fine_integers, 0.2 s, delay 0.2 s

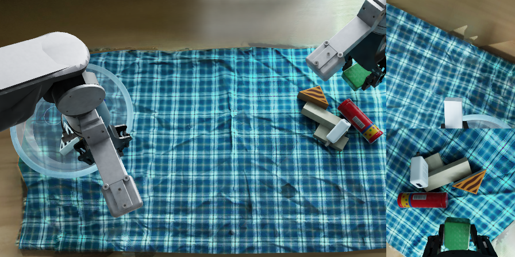R 524 -288 49, -15 1 -99, 85 51 -12, 42. L 396 160 78, -6 2 -100, -36 93 4, 28. Camera 146 -8 865, 34 3 -94, -6 -100 -5
52444,-28756,4866,-14814,-26135,916,4213,39577,15991,7806,5740,-30286,-534,2826

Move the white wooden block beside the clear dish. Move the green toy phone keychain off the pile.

52643,-29395,2131,-14884,-26063,1025,3298,35892,13628,6323,12721,-28675,1238,1570
